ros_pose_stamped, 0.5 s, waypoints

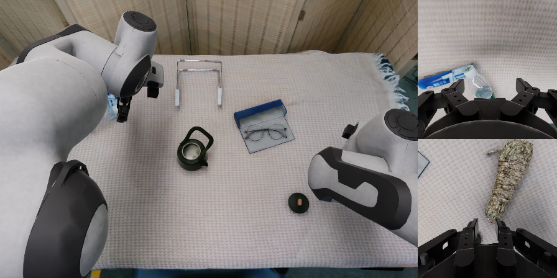R 422 -338 96, -1 -1 -100, -42 -91 1, 29. L 610 272 122, -10 38 -92, -99 -15 5, 85. Camera 191 -23 852, 41 4 -91, 5 -100 -2
right_pose: {position: {x: 0.4219, y: -0.3381, z: 0.0962}, orientation: {x: 0.977, y: -0.214, z: -0.003, w: 0.004}}
right_gripper: {position: 0.0290}
left_pose: {position: {x: 0.6099, y: 0.2724, z: 0.1221}, orientation: {x: -0.738, y: 0.644, z: 0.167, w: 0.114}}
left_gripper: {position: 0.0849}

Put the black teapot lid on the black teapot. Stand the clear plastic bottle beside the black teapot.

right_pose: {position: {x: 0.3709, y: -0.2643, z: 0.0881}, orientation: {x: 0.998, y: -0.065, z: -0.002, w: 0.001}}
right_gripper: {position: 0.0286}
left_pose: {position: {x: 0.6299, y: 0.3703, z: 0.1045}, orientation: {x: -0.798, y: 0.544, z: 0.213, w: 0.145}}
left_gripper: {position: 0.0847}
